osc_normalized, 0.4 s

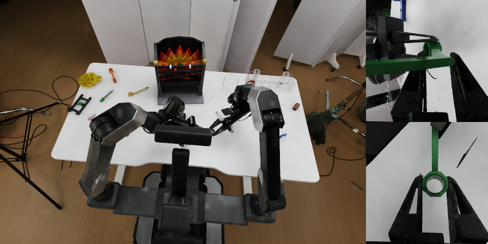R 275 -117 81, -46 70 -55, 84 55 0, 25. L 247 -63 109, 0 -86 -50, -30 48 -83, 26. Camera -163 -15 902, 50 3 -87, 8 -100 1

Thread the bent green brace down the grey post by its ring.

[0.000, 0.000, 0.000, 0.000, 0.000, 0.000, 1.00, -0.002, -0.064, -0.038, 0.000, 0.000, 0.000, 0.46]
